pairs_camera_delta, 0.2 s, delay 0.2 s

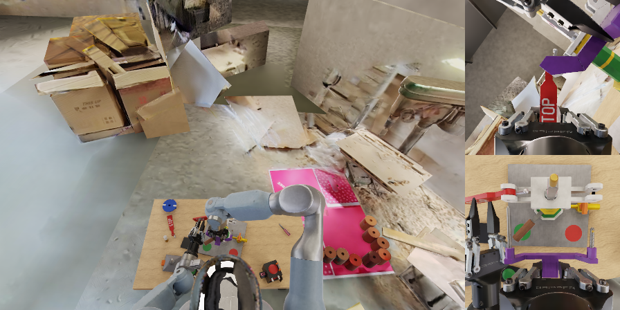R -69 415 1128, -4 68 73, 98 18 -12, 26. L -161 343 1221, 19 -72 67, 53 65 54, 27. Camera 1676, 2 -68 -74

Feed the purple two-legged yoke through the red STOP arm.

R: position x=+1 y=-4 z=+1 rotation rx=-0.5 ry=+0.3 rz=-0.3 grip=-18 | L: position x=+0 y=+0 z=+0 rotation rx=+0.0 ry=+0.1 rz=+0.0 grip=-18
